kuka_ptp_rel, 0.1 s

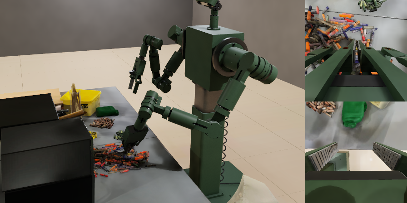R joints 123 -86 72 134 16 -146 -150, 319 -428 126, 31 1 -95, 0 -100 -1, 85. L joints -120 -88 117 -83 -47 86 52, 521 148 32, 6 -62 -78, -99 -10 0, 4. Camera 946 1677 858, -32 -88 -34, -94 34 0

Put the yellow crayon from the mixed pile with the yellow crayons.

L: PTP_REL {A1 0.12, A2 0.02, A3 0.03, A4 -0.30, A5 0.04, A6 0.10, A7 -0.16}
L: GRIP(6.6)
